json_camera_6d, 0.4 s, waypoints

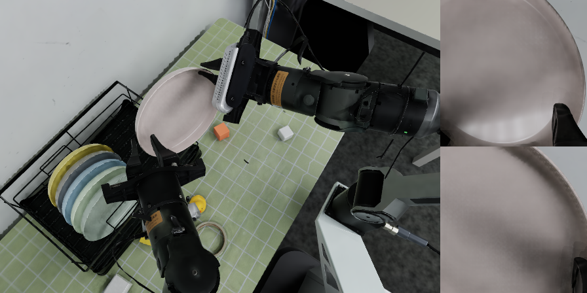R -23 -127 475, -80 -29 53, 25 -96 -15, 5. L -118 0 445, -39 -70 60, -91 23 -33, 22. Camera 773, 2 -41 -91
{"right": {"position": [-0.023, -0.127, 0.475], "rotation": [-0.552, -0.011, -0.834, 0.251, -0.956, -0.153], "gripper": 0.005}, "left": {"position": [-0.118, 0.000, 0.445], "rotation": [-0.093, 0.679, 0.728, -0.915, 0.231, -0.332], "gripper": 0.022}}

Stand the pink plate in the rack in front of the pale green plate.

{"right": {"position": [-0.023, -0.127, 0.475], "rotation": [-0.554, -0.011, -0.833, 0.251, -0.956, -0.154], "gripper": 0.000}, "left": {"position": [-0.129, -0.014, 0.458], "rotation": [-0.099, 0.681, 0.726, -0.909, 0.235, -0.345], "gripper": 0.023}}
